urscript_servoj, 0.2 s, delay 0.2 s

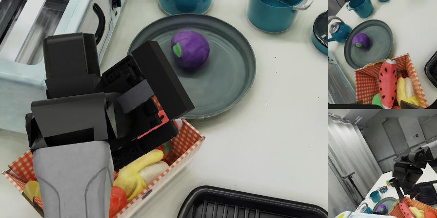R joints 19 115 113 -54 28 66, 485 122 175, 62 -29 -73, -70 -62 -35, 66. Camera 150 -1 777, 52 10 -85, 18 -98 0
servoj([0.3370, 2.0047, 1.9688, -0.9436, 0.4948, 1.1507])
rq_move(27)

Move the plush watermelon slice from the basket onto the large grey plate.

servoj([0.3450, 2.0825, 2.0055, -1.0055, 0.5220, 1.2365])
rq_move(28)
